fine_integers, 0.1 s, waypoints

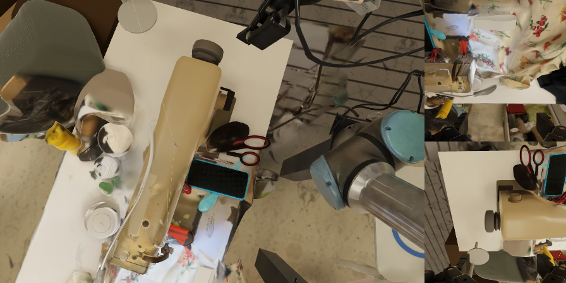R 385 -283 414, 46 0 -89, 1 100 1, 88. L 367 296 439, 49 -2 -87, 0 100 -2, 88. Camera 358 5 841, 5 -17 -98, -95 -30 0
38471,-28267,41424,97,26680,60,8760,36713,29603,43913,-71,26304,-263,8760

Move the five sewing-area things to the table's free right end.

40592,-21433,30842,987,28164,1259,8760,36713,29603,43913,-71,26304,-263,8760
